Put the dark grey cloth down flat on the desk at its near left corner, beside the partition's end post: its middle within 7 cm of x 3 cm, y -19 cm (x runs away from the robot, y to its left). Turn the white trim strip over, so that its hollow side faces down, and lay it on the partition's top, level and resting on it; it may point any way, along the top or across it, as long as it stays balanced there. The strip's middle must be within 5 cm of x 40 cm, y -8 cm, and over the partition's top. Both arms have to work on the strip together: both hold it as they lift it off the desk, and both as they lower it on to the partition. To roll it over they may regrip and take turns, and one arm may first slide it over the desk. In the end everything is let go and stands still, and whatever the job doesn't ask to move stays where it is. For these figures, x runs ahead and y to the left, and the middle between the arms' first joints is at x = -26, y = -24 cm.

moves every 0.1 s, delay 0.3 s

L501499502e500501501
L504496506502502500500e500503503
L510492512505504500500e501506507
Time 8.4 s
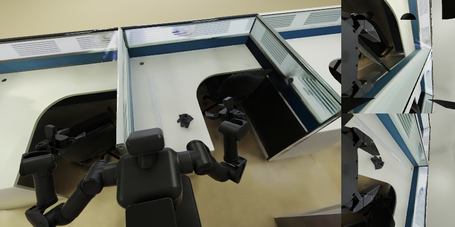C556 R571731416455557569584501554108e584744315 L354736381520559578597499476108e366729262

L515489519508506501500e501510511
L521484524510508501500e501512515
L527479528512510502500e501514520
L532473531514512503500e501515525
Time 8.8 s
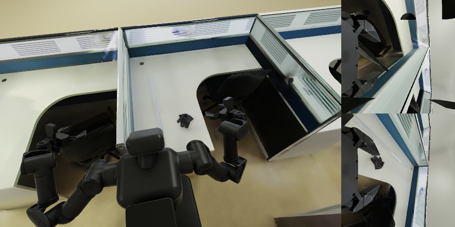C556 R571731416455557569584501554108e584744315 L357733386523554581596502471108e366731265

L540468533516514503500e501516530
L546462533517515504500e501515534
L554457531519517506500e501514538
L561452527521519508500e502512542
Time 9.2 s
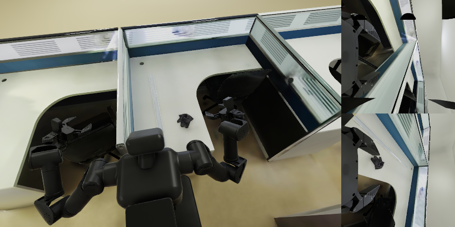C556 R571731416455557569584501554108e584744315 L370722398535539585589514457108e367737275

L568449521522521509500e502509546
L574447515523522511500e502505549
L580447507525523514500e502500551
L584449497526523516500e503495553
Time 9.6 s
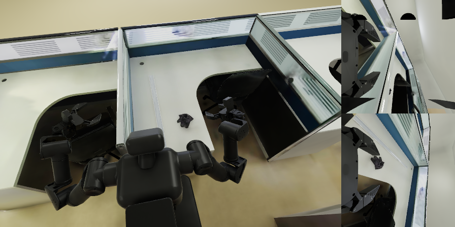C556 R571731416455557569584501554108e584744315 L390706408551522583576534444108e367741288

L587454487526524519500e504490554
L588460478527524521500e504484555
L586469470528524523500e504479553
L582481464528523526500e504474551
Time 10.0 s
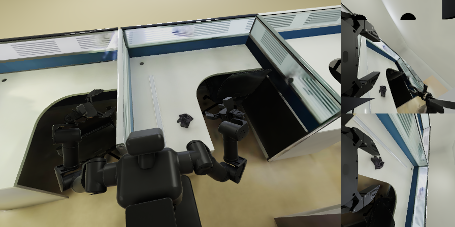C556 R571731416455557569584501554108e584744315 L427683409576508565540573444108e368740311

L576493461528522528500e505468548
L569504460528521529500e505464545
L559516462528520530500e506461540
L548526465529519532500e506458536
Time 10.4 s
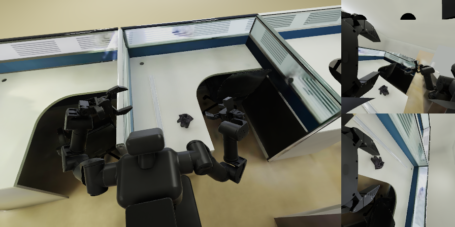C556 R571731416455557569584501554108e584744315 L457674397588515545499595470108e370732330

L536534472528517533500e506455531
L524538480527515533500e506454526
L513540488527513533500e506454521
L503540496526511532500e506455516
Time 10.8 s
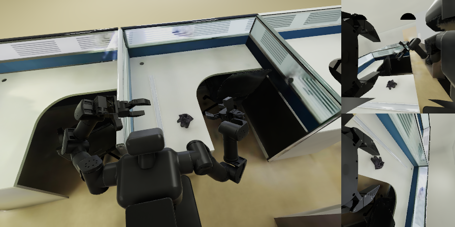C556 R571731416455557569584501554108e584744315 L481684381585544531449583521108e372714346

L494537503524510531500e505456512
L486533509522508530500e505458508
L481527514521507528500e505461505
L478521517519506526500e505465502
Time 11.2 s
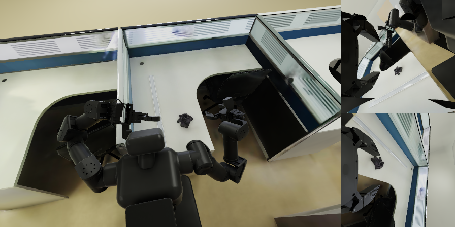C556 R571731416455557569584501554108e584744315 L483700379564566539427538556108e375696354

L476515518517504523500e505468500
L477510518514503520500e504472499
L479507515512503518500e504476498
L482504514510502514500e503481498
